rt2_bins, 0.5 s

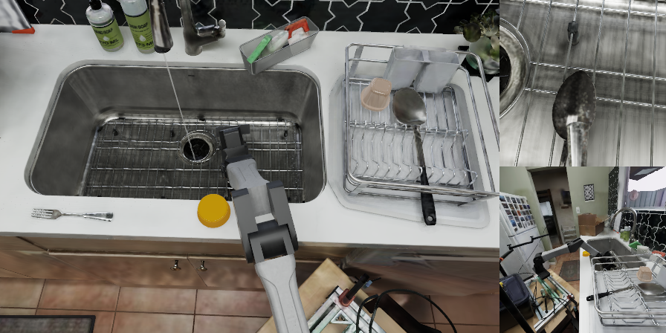R 522 -296 41, 47 -34 -81, -60 -80 -1, 19. Camera 150 0 1001, 33 -31 -89, -69 -73 0

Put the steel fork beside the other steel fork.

0 128 128 139 128 128 128 245
